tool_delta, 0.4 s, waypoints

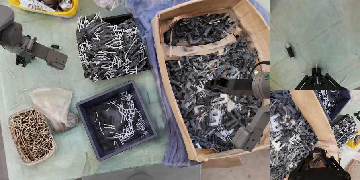R 186 880 141, -56 82 13, -80 -58 18, 19. L -301 1052 262, 0 100 1, -35 1 -94, 2. Camera 1059, 0 99 15, 100 0 0

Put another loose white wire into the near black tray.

R500500500500500500501 L499500443500499500498
